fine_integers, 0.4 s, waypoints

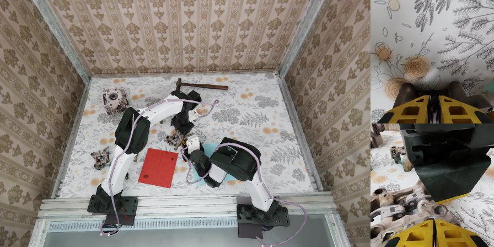R 297 20 46, 84 47 -26, 48 -88 -3, 0. L 350 40 43, -3 1 -100, -68 -73 1, 6. Camera -152 -30 946, 52 6 -85, 7 -100 -3
29704,2038,4573,-22034,-5312,-16738,0,35007,3995,4321,29210,-11476,-516,609

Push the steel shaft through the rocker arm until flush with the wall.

28776,971,4173,-22565,-5720,-16387,0,35059,3954,4229,29191,-11427,-497,0
